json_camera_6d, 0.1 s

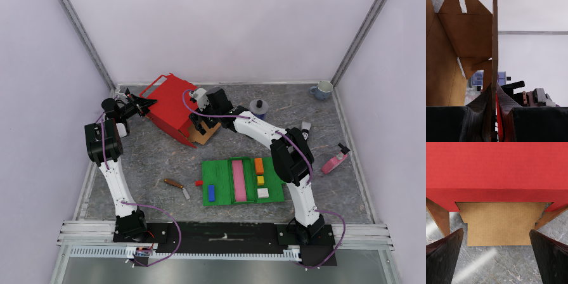R -42 -91 1033, -59 -11 80, 62 -70 36, 86. L -263 -183 1090, 75 -59 31, -4 -50 -87, 2. Camera 970, -4 -50 -87
{"right": {"position": [-0.042, -0.091, 1.033], "rotation": [-0.519, -0.706, -0.481, 0.618, -0.699, 0.360], "gripper": 0.086}, "left": {"position": [-0.263, -0.183, 1.090], "rotation": [-0.665, -0.633, 0.396, -0.041, -0.498, -0.866], "gripper": 0.002}}

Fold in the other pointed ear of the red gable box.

{"right": {"position": [-0.054, -0.058, 1.011], "rotation": [-0.475, -0.764, -0.436, 0.700, -0.628, 0.339], "gripper": 0.086}, "left": {"position": [-0.263, -0.183, 1.090], "rotation": [-0.667, -0.632, 0.395, -0.041, -0.498, -0.866], "gripper": 0.000}}
